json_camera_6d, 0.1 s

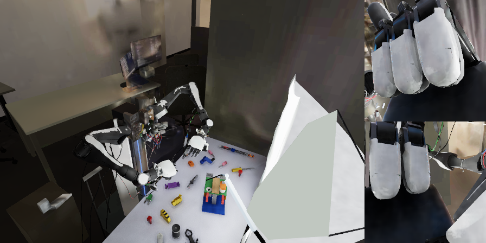R -116 289 1225, -30 2 95, -92 26 -30, 95, tips 28 134 76, 31 13 84, 22 77 10, 38 76 -3, 52 74 -17. L 21 208 1371, -83 41 37, -18 44 -88, 67, tips 30 -114 77, 31 -22 80, 21 -71 12, 36 -70 -1, 51 -70 -13. Camera 1092, 0 -85 -53
{"right": {"position": [-0.116, 0.289, 1.225], "rotation": [0.254, 0.965, 0.059, -0.919, 0.260, -0.298], "gripper": 0.095, "thumb": [0.028, 0.134, 0.076], "index": [0.031, 0.013, 0.084], "middle": [0.022, 0.077, 0.010], "ring": [0.038, 0.076, -0.003], "little": [0.052, 0.074, -0.017]}, "left": {"position": [0.021, 0.208, 1.371], "rotation": [0.522, 0.800, 0.296, -0.177, 0.441, -0.880], "gripper": 0.067, "thumb": [0.030, -0.114, 0.077], "index": [0.031, -0.022, 0.080], "middle": [0.021, -0.071, 0.012], "ring": [0.036, -0.070, -0.001], "little": [0.051, -0.070, -0.013]}}

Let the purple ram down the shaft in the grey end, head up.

{"right": {"position": [-0.116, 0.289, 1.225], "rotation": [0.253, 0.966, 0.060, -0.919, 0.259, -0.298], "gripper": 0.095, "thumb": [0.028, 0.134, 0.076], "index": [0.031, 0.013, 0.084], "middle": [0.022, 0.077, 0.010], "ring": [0.038, 0.076, -0.003], "little": [0.052, 0.074, -0.017]}, "left": {"position": [0.011, 0.226, 1.389], "rotation": [0.543, 0.782, 0.306, -0.094, 0.419, -0.903], "gripper": 0.041, "thumb": [0.032, -0.104, 0.076], "index": [0.032, -0.031, 0.079], "middle": [0.021, -0.071, 0.012], "ring": [0.036, -0.070, -0.001], "little": [0.051, -0.070, -0.013]}}
